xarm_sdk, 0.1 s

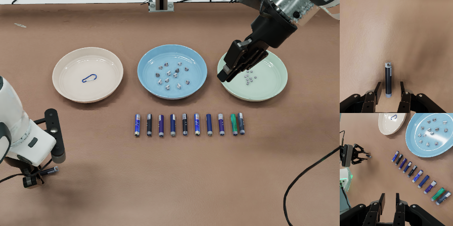R 517 -139 213, -27 59 -76, 47 -61 -64, 25. L 374 305 18, 0 0 -100, -95 -31 0, 40. Camera -8 -2 854, 55 -1 -83, -1 -100 1
right.set_servo_cartesian([516.6, -139.5, 212.8, -140.2, -6.4, 32.2])
right.set_gripper_position(236)
left.set_servo_cartesian([374.1, 305.2, 17.9, -179.8, -0.1, -71.8])
left.set_gripper_position(379)

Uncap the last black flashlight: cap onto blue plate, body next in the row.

right.set_gripper_position(239)
left.set_servo_cartesian([379.2, 300.2, 14.8, -180.2, -0.3, -71.1])
left.set_gripper_position(383)
